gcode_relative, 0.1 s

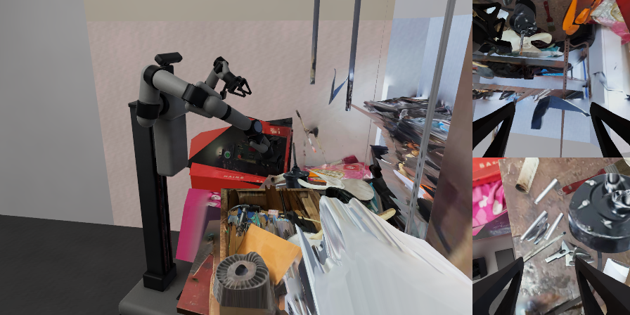R 464 65 153, 13 49 -86, 98 -21 3, 60. L 274 253 450, 79 -1 -61, -1 100 -3, 89. Camera 831 -1383 745, -33 88 -34, 94 35 0

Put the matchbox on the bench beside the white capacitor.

T1 G91 G1 X0.6 Y-7.8 Z1.7 A-0.4 B0.2 C1.3 S61.1
T2 G91 G1 X0.0 Y0.0 Z0.0 A0.0 B0.0 C0.0 S89.3
